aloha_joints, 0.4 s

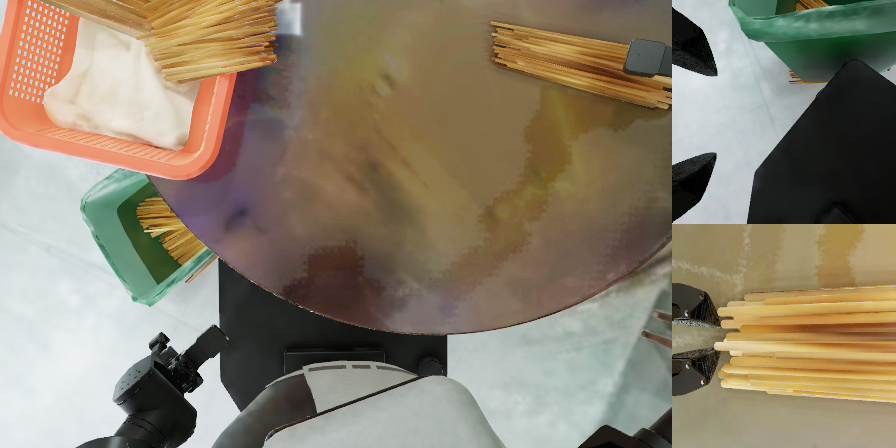R joints 92 -130 -46 -58 -24 20 44, 476 -594 16, 4 -31 -95, 97 -22 11, 19. L joints 38 31 -25 -93 -16 47 -11, -35 335 -249, -3 10 -99, -78 -62 -4, 76. Camera 295 34 1040, -4 -3 -100, -1 -100 3
[0.661, 0.537, -0.433, -1.615, -0.279, 0.816, -0.201, 0.83, 1.602, -2.265, -0.802, -1.008, -0.420, 0.352, 0.762, 0.21]

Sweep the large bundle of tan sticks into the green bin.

[0.661, 0.537, -0.433, -1.615, -0.279, 0.816, -0.201, 0.83, 1.606, -2.315, -0.813, -0.963, -0.360, 0.201, 0.724, 0.22]
